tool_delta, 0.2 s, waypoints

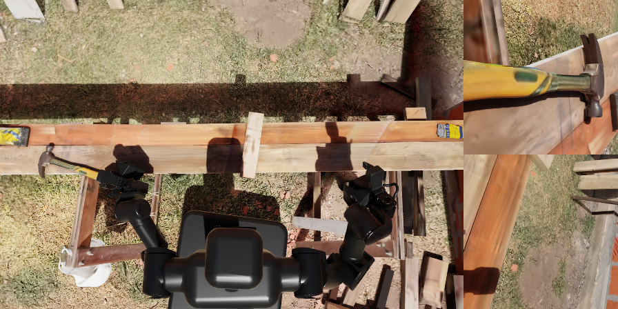R 434 1271 211, -33 58 75, 92 2 39, 105. L -531 1448 192, -80 56 23, 28 1 96, 41. Camera 1471, 0 98 20, 100 0 0

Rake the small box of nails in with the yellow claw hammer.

L508507510506500495459
